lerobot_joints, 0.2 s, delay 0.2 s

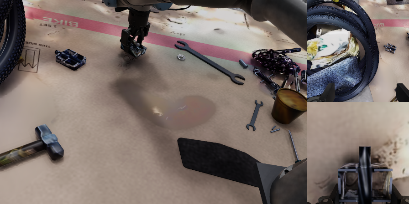R joints -61 -178 -32 -63 90 -24, 814 -81 51, -1 0 -100, 81 -59 0, 69. L joints -46 -53 -110 -86 72 41, 368 441 749, 48 -1 -88, -1 -100 0, 87. Camera -237 -61 708, 75 -11 -66, 3 -98 20
{"right_j1.pos": -60.6, "right_j2.pos": -178.1, "right_j3.pos": -31.5, "right_j4.pos": -62.6, "right_j5.pos": 90.1, "right_j6.pos": -24.5, "right_grip.pos": 79, "left_j1.pos": -45.8, "left_j2.pos": -52.8, "left_j3.pos": -110.4, "left_j4.pos": -86.4, "left_j5.pos": 71.9, "left_j6.pos": 41.5, "left_grip.pos": 100}

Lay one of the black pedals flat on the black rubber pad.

{"right_j1.pos": -60.4, "right_j2.pos": -171.5, "right_j3.pos": -43.1, "right_j4.pos": -56.8, "right_j5.pos": 90.4, "right_j6.pos": -19.2, "right_grip.pos": 33, "left_j1.pos": -45.8, "left_j2.pos": -52.8, "left_j3.pos": -110.4, "left_j4.pos": -86.4, "left_j5.pos": 71.9, "left_j6.pos": 41.5, "left_grip.pos": 100}
